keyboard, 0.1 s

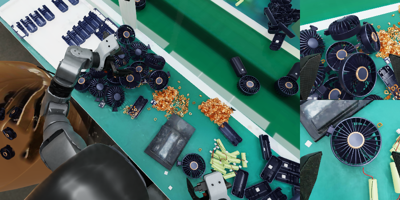R 163 627 -45, -22 75 62, 95 3 30, 82. L -81 543 327, 74 60 29, 40 -6 -91, 82. Camera 708, 0 95 33, 100 0 0

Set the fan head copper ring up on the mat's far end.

-
